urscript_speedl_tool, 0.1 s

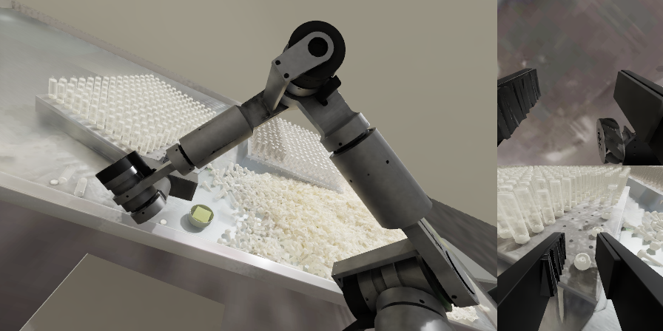R -56 397 542, -6 37 93, 100 1 7, 30. L -436 905 -208, -20 95 23, 78 1 63, 72. Base. Head -46 41. Camera 478, 22 49 85, 91 -41 0

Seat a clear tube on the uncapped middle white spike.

speedl(in_tool([0.131, -0.013, -0.042, 0.02, 0.04, 0.03]), a=5) # right
rq_move(153) # right
speedl(in_tool([0.000, 0.000, 0.000, 0.00, 0.00, 0.00]), a=5) # left
rq_move(0) # left
set_base([0.000, 0.000, 0.00])
set_head([0.00, 0.00])
